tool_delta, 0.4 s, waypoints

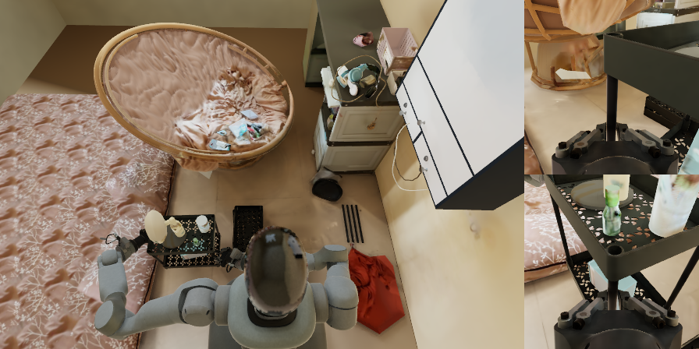R -240 1327 368, -73 60 32, 41 2 91, 13. L -528 1360 524, 53 44 73, 81 1 -59, 13. Camera 1654, 0 85 53, 100 0 0

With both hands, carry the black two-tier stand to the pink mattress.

R455484556500501498487 L425489515500499499487
